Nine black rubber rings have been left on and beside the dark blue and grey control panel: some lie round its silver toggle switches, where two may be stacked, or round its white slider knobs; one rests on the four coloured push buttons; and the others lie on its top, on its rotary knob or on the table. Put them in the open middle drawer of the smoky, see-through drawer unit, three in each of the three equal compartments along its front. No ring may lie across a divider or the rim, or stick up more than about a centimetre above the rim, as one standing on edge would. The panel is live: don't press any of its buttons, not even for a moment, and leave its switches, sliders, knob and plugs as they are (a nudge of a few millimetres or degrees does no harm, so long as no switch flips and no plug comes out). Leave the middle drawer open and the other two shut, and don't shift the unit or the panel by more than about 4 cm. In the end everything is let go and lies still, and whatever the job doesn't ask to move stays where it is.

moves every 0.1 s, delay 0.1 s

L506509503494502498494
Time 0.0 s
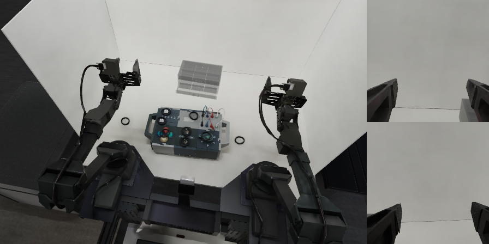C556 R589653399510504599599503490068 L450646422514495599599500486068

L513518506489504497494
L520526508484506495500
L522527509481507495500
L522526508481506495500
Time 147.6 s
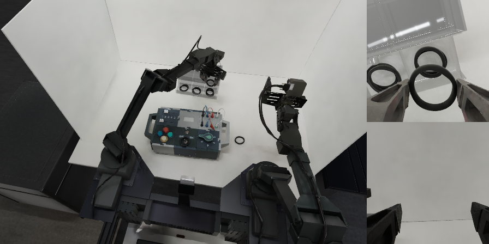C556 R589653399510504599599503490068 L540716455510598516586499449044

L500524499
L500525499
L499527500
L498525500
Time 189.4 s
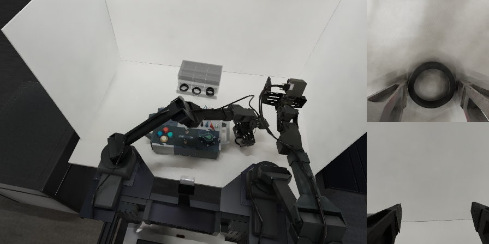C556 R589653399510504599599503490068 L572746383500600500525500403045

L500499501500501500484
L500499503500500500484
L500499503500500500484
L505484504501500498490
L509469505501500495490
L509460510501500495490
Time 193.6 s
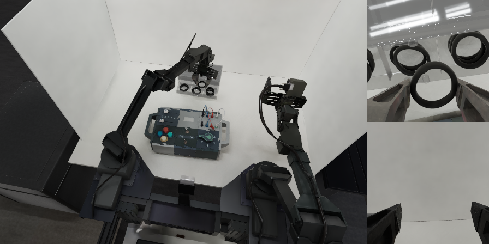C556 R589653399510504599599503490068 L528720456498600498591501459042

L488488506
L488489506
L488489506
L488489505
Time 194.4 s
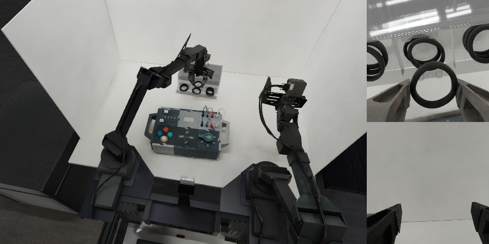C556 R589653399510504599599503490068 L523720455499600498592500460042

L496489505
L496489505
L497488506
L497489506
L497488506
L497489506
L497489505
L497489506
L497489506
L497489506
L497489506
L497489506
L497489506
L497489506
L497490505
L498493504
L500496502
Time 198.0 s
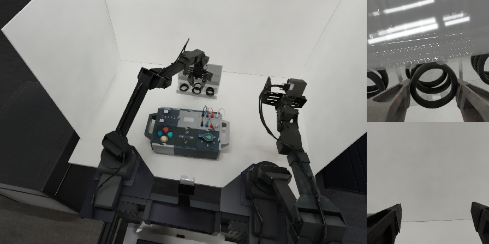C556 R589653399510504599599503490068 L523727459502600502592499461042

L497512497
L497511497
L497511498
L497512497
L497512497
L497511498
L497511497
L497511497
L497511498
L497512498
L497511498
L497511498
L497511498
L497511498
L497511498
L497511497
L498511498
L498511498
L498511498
L497511498
L498511498
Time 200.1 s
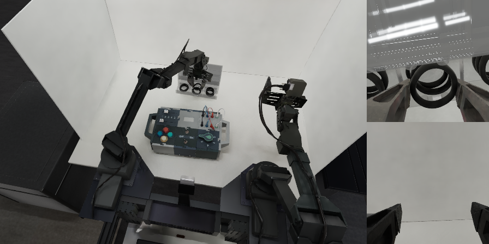C556 R589653399510504599599503490068 L523728459501600501592499461042

L498508499
L498507498
L498506499
L498506499
L498508499
L498511499
L498511499
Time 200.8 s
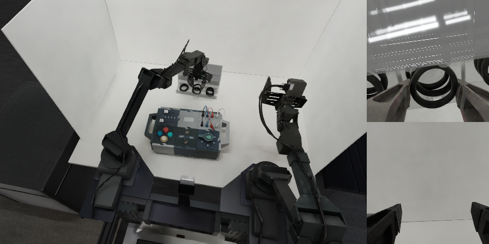C556 R589653399510504599599503490068 L523729459501600501592499461042

L497510498
L497509498
L497509498
L498507499499500501514
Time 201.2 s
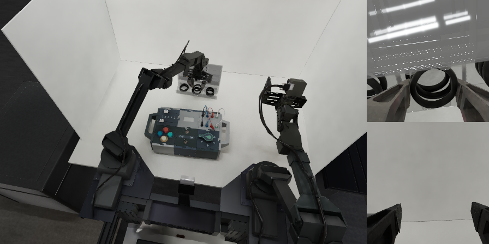C556 R589653399510504599599503490068 L523730459501600501592499461042

L498507499499500501508
L498507498499500501505
L497507498
L498507499
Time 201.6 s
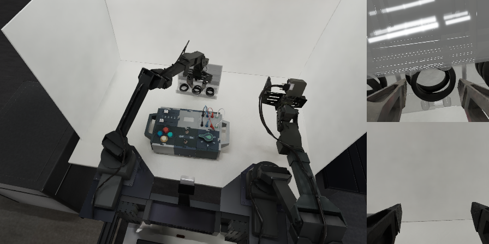C556 R589653399510504599599503490068 L523730459501600501592499461050

L498506498
L498506498
L500494502500500500500
L502482505502500499500
L502478505
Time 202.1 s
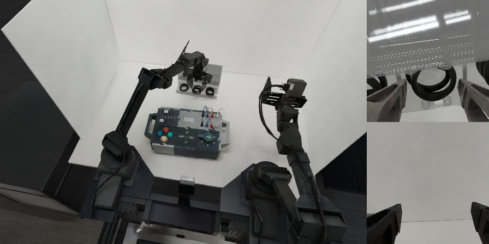C556 R589653399510504599599503490068 L522730459501600501592500461050

L502476505
L502473504
L502472503
L502466503
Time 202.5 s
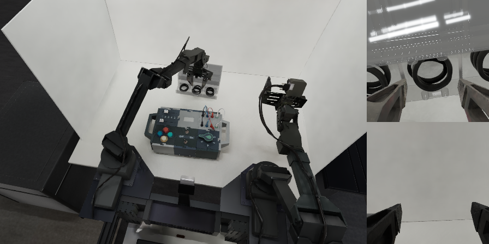C556 R589653399510504599599503490068 L523724459501600501592500461050

L502460503
L501455500
L500452498500500500500
L500458498500500500518
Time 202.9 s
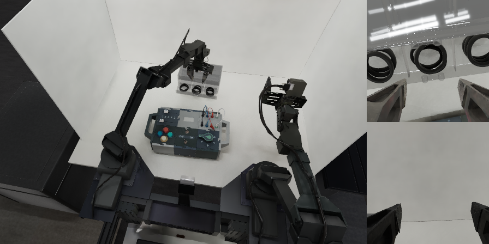C556 R589653399510504599599503490068 L523713459501600501592500461050

L500464499500500500518
L501477500501500499510
L502487501
L502492501
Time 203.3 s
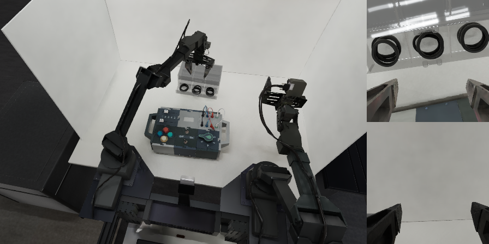C556 R589653399510504599599503490068 L522704459500600500592500460067

L502493501
L502494501
L502494501
L502495501
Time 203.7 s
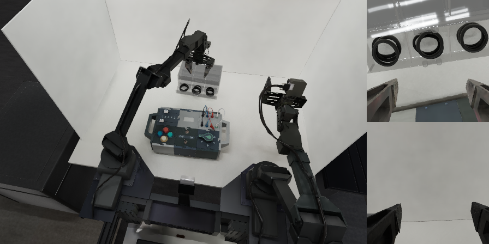C556 R589653399510504599599503490068 L522704459500600500592500460067

L502495500
L502495501
L502495500
L502496500
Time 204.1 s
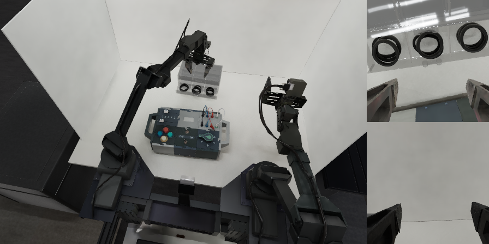C556 R589653399510504599599503490068 L522704459500600500592500460067

L502495500
L501496500
L502495501
L502495500
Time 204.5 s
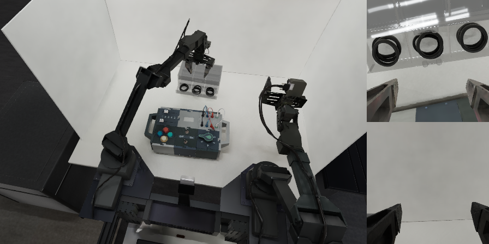C556 R589653399510504599599503490068 L522704459500600500592500460067

L501496500
L502496500
L502495500
L502495500
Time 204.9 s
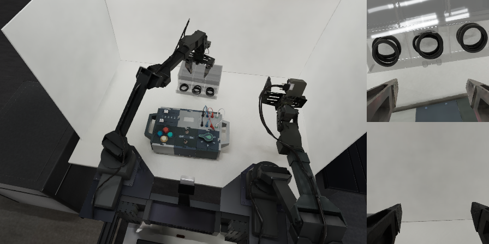C556 R589653399510504599599503490068 L522704459500600500592500460067

L501496500
L502495500
L502495500
L502495500
L501496500
L501496500
L501495500
L502495500
L502495499
L502496500
L501495500
L501496500
L502495500
L501496500
L501496500
L501496500
done
